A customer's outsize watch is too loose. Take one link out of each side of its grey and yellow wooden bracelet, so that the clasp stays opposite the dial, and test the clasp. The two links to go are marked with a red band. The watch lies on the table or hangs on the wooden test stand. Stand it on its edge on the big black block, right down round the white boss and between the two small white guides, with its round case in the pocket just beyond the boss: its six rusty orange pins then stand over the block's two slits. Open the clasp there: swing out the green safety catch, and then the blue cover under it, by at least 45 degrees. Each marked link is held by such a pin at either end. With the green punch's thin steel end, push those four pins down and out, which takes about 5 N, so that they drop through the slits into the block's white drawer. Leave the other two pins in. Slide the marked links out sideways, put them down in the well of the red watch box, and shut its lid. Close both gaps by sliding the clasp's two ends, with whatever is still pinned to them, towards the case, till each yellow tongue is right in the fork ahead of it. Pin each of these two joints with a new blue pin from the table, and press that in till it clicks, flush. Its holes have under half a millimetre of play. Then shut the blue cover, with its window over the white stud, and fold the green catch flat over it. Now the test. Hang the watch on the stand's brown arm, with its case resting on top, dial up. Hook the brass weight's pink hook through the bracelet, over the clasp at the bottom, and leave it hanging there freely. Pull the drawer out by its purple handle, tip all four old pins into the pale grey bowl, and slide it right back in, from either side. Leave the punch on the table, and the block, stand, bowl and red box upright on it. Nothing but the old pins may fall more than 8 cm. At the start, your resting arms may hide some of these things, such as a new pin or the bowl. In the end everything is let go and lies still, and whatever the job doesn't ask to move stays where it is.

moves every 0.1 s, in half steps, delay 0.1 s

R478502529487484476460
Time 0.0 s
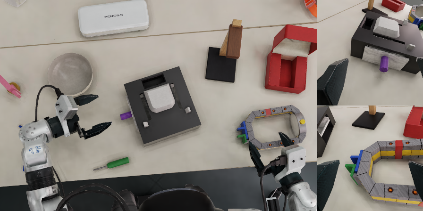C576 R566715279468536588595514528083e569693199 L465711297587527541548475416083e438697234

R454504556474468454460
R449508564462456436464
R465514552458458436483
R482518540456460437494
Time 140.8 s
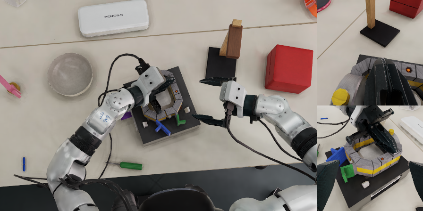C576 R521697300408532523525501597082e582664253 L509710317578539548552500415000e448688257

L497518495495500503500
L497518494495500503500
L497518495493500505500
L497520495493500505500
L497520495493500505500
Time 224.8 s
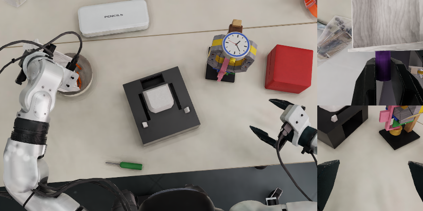C576 R562708293430546555563501578082e585655239 L426684324448569551448521417016e439659255

L556480520496522544490
L537482513500514528490
L519482509504506515490
L507482505505500505490
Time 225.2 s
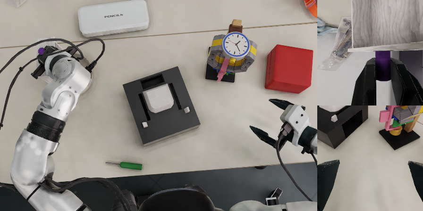C576 R562708293430546555563501578082e585655239 L432684325442561554437508423016e441659257

L507482505505500505490
L505484505506500503490
L507484507506502503490
L505488505
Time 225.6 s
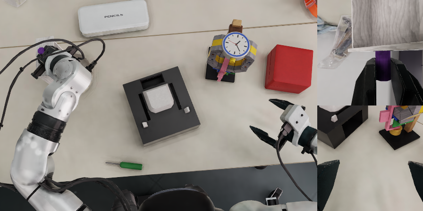C576 R562708293430546555563501578082e585655239 L432683325441560554437509423016e441659257

L504492503
L502496502
hold
hold
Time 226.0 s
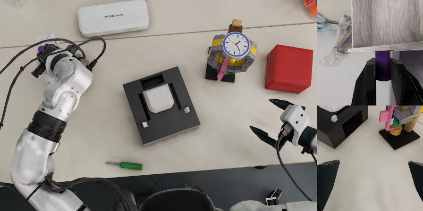C576 R562708293430546555563501578082e585655239 L433682326441559555437509423016e441658257

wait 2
L469480488504486474490
L439458477509472449490
L470472470508464426490
L519500468505466418490
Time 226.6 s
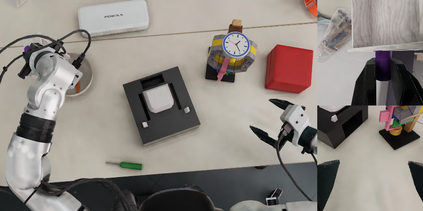C576 R562708293430546555563501578082e585655239 L425676323447569550453525416016e440657255

L562530462506468416490
L580542459510470417490
L588550450517474418490
L587550443526476417490
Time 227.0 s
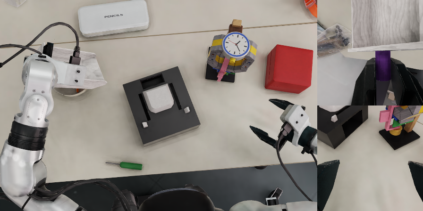C576 R562708293430546555563501578082e585655239 L435684315476586546487544411016e435659249

L574552432535480422490
L571550423544484427490e452516378
L551548412547490440490e470462349
L539544408547494450490
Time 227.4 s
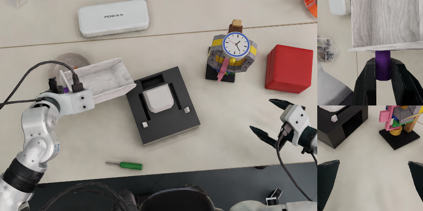C576 R562708293430546555563501578082e585655239 L441699299501580560523559422016e430659233

L526534415544502462490
L513514433546500460490
L482552423532498462490
L437592402509494481490
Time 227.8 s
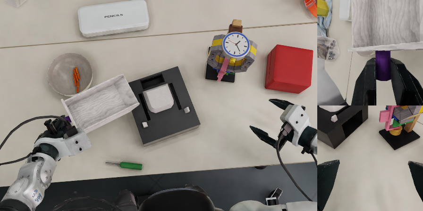C576 R562708293430546555563501578082e585655239 L441705286514561578533572438016e433644220

L451594431501496492490
L473584460
L488576482
L486576486495496503490
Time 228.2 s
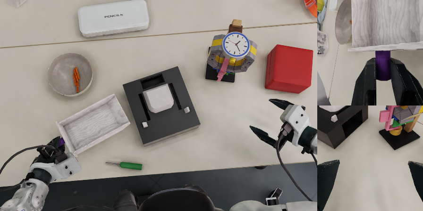C576 R562708293430546555563501578082e585655239 L436719279517558580536571440016e429652220

L486552486494496503490
L486526486495496505490
L490512484495496503490
L494510485494498501490
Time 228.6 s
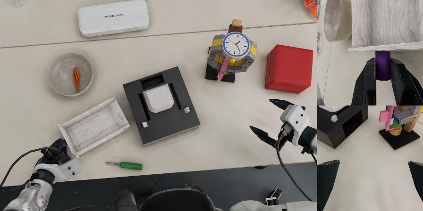C576 R562708293430546555563501578082e585655239 L435725279515558580535572441016e427658220

L496510485494498499490
L496510485494498497490
L497506490
L499502494
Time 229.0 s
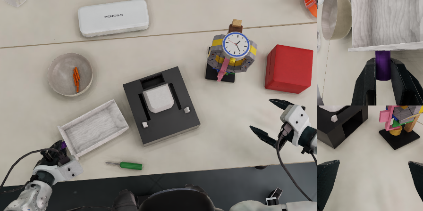C576 R562708293430546555563501578082e585655239 L435726277516560579535571439016e427658220

hold
hold
hold
hold
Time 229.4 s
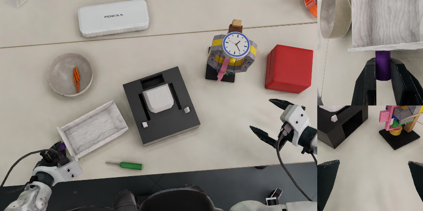C576 R562708293430546555563501578082e585655239 L435726277515560578536571439016e427658220

L512506504501498504490
L523512507503498510490
L535510513503500510490
L544502520503502506490
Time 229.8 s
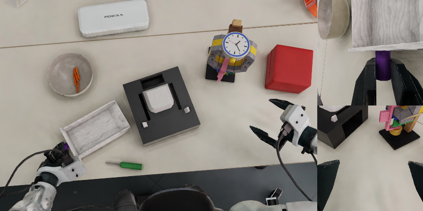C576 R562708293430546555563501578082e585655239 L438728277512561579535572440016e427660220

L532496515
L517496506
L509496493
L510496485
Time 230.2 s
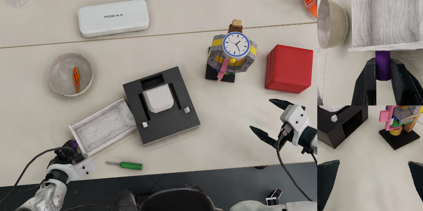C576 R562708293430546555563501578082e585655239 L442728278512560579534572440016e427661220

L510498489
L506500499500506500490
L506500515502512500490
L509500525502516500490
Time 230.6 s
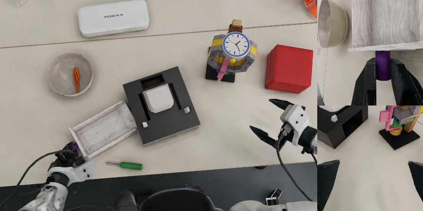C576 R562708293430546555563501578082e585655239 L442728277513560579533572440016e427661220

L512498532502518500490
L512496532500518500490
L509496521500512500490
L506496513502506500490
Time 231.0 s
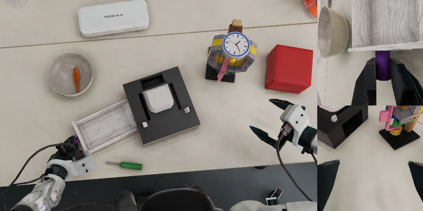C576 R562708293430546555563501578082e585655239 L443728282519560577528572437016e426663221

L505498507
L505496507
L505496505
L503496505
